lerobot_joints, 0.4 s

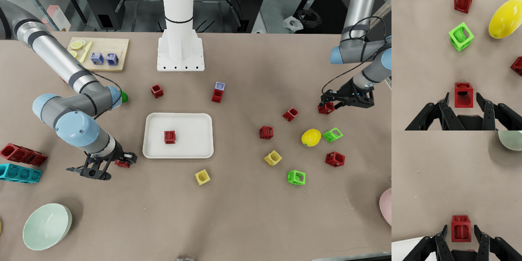R joints 47 -49 67 -75 121 66, 625 -244 31, 0 -1 -100, -23 -97 1, 72. L joints -60 -78 -86 -134 -128 -28, 395 729 36, 0 1 -100, -24 -97 -1, 72. Camera 804 10 700, -41 7 -91, 5 100 5
{"right_j1.pos": 47.2, "right_j2.pos": -48.6, "right_j3.pos": 67.4, "right_j4.pos": -74.5, "right_j5.pos": 120.6, "right_j6.pos": 65.7, "right_grip.pos": 82, "left_j1.pos": -60.1, "left_j2.pos": -78.4, "left_j3.pos": -86.4, "left_j4.pos": -134.3, "left_j5.pos": -127.7, "left_j6.pos": -27.5, "left_grip.pos": 82}

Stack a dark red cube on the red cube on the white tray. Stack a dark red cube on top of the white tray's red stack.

{"right_j1.pos": 47.0, "right_j2.pos": -48.3, "right_j3.pos": 66.2, "right_j4.pos": -73.6, "right_j5.pos": 120.5, "right_j6.pos": 65.6, "right_grip.pos": 24, "left_j1.pos": -59.1, "left_j2.pos": -79.2, "left_j3.pos": -84.6, "left_j4.pos": -135.9, "left_j5.pos": -127.2, "left_j6.pos": -28.6, "left_grip.pos": 29}
